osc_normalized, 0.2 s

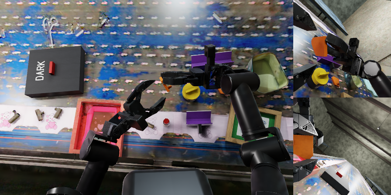R 473 8 219, -11 99 12, 61 16 -78, 59. L 432 23 204, 72 -65 -24, -63 -48 -61, 82. Camera 153 -3 1015, 28 9 -95, 4 -100 -8

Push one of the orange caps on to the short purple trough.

[0.000, 0.000, 0.000, 0.000, 0.000, 0.000, 0.63, 0.051, -0.044, -0.013, -0.003, -0.002, 0.003, -0.60]
